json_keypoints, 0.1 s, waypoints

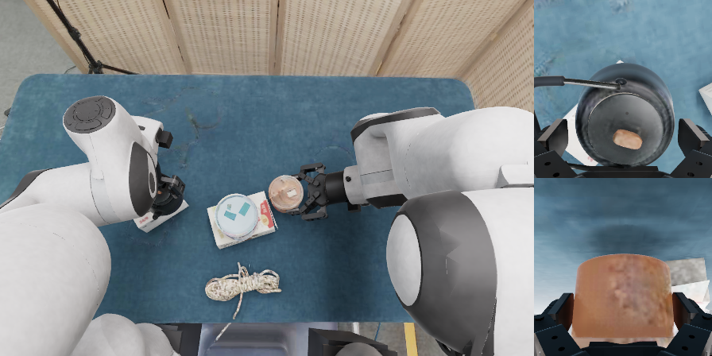R 402 -64 57, -6 84 -54, -100 -7 -1, 75. L 364 249 136, 0 2 -100, -14 -99 -2, 85. Camera 147 -14 850, 35 2 -94, 9 -100 1
{"right": {"points": [408.4, -164.3, 121.8, 449.1, -60.1, 57.4, 354.2, -67.2, 56.2]}, "left": {"points": [363.7, 246.4, 255.8, 356.7, 197.3, 134.6, 370.9, 301.0, 137.1]}}

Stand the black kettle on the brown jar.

{"right": {"points": [404.8, -172.7, 187.1, 424.8, -70.2, 121.8, 369.7, -74.4, 121.7]}, "left": {"points": [366.1, 248.8, 245.1, 359.0, 197.1, 125.0, 373.6, 301.1, 125.2]}}
